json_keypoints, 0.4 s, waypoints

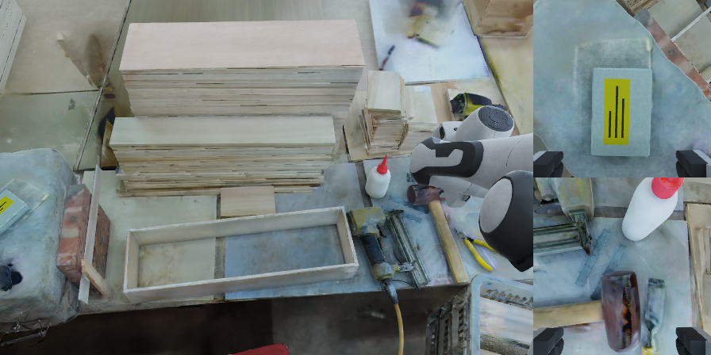R 706 -422 152, 15 4 -99, 97 19 16, 78. L 345 550 350, 0 0 -100, -40 -92 0, 78. Camera 44 -76 1059, 54 9 -84, 16 -99 0
{"right": {"points": [687.1, -426.9, 270.0, 658.2, -431.8, 143.8, 753.1, -412.7, 159.3]}, "left": {"points": [345.6, 550.0, 470.0, 325.9, 505.5, 349.9, 364.9, 595.4, 350.1]}}

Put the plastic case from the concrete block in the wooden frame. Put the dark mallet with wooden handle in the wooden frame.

{"right": {"points": [693.5, -431.4, 242.6, 666.4, -438.1, 116.0, 759.4, -412.2, 132.7]}, "left": {"points": [347.2, 552.5, 461.0, 326.5, 507.2, 341.4, 366.7, 596.5, 340.6]}}
